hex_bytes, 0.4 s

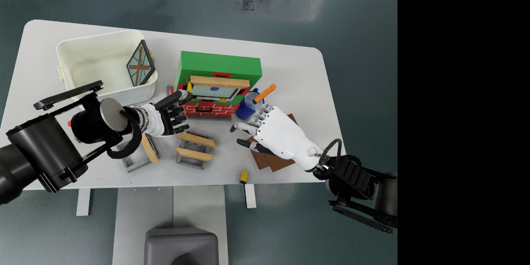R 184 484 160, -74 66 -7, -64 -68 36, 33, tips -65 120 176, -73 173 192, -67 123 143, -86 121 132, -107 126 124. L 82 515 264, 71 -4 71, -1 100 7, 16, tips 31 117 190, 33 171 200, 40 128 150, 61 130 141, 82 136 135. Camera 748, 19 93 31, 98 -20 0

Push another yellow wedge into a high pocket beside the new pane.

80080080080080080092780080080080080080080080080080080080080080080076C8138977FC8097F8FFF800800800800800800800800800800800800800800800
